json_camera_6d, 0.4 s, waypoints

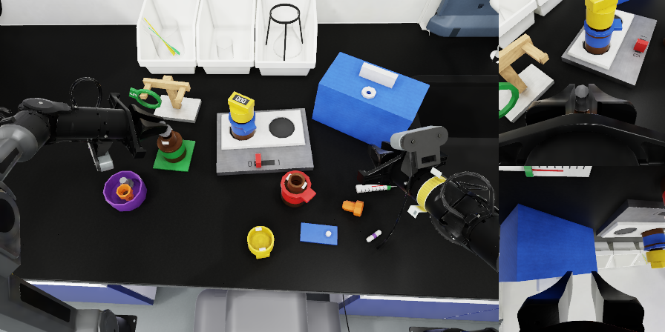R 251 -31 646, -25 -49 83, -96 21 -17, 22. L -193 -87 713, 72 -6 69, 48 76 -43, 15. Camera 697, -4 -48 -87
{"right": {"position": [0.251, -0.031, 0.646], "rotation": [0.092, 0.845, 0.526, -0.963, 0.210, -0.168], "gripper": 0.022}, "left": {"position": [-0.193, -0.087, 0.713], "rotation": [0.505, -0.642, -0.577, 0.477, 0.765, -0.434], "gripper": 0.015}}

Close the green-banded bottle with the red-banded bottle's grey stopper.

{"right": {"position": [0.251, -0.031, 0.646], "rotation": [0.091, 0.845, 0.526, -0.964, 0.208, -0.167], "gripper": 0.022}, "left": {"position": [-0.193, -0.081, 0.726], "rotation": [0.515, -0.641, -0.570, 0.469, 0.767, -0.438], "gripper": 0.000}}
